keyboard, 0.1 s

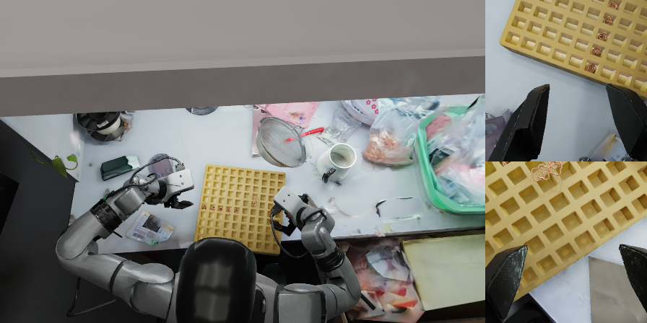R 120 956 245, -45 82 35, 62 1 78, 78. L -134 921 280, 57 81 14, 25 -1 -97, 49. Camera 1015, 1 92 38, 100 -1 0

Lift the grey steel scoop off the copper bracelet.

R> d18 f2 s1 e2 z4
